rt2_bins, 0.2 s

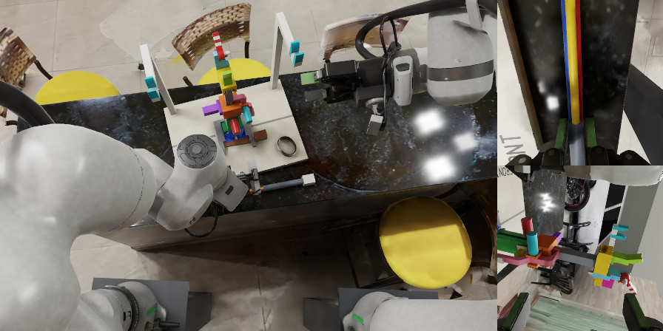R 467 -87 273, -8 97 -24, -15 22 96, 83. L 291 109 16, 0 0 -100, -97 -23 0, 15. Camera 75 5 917, 32 2 -95, 4 -100 -1

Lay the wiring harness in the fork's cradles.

0 128 127 126 126 118 135 7 128 128 128 128 128 128 255
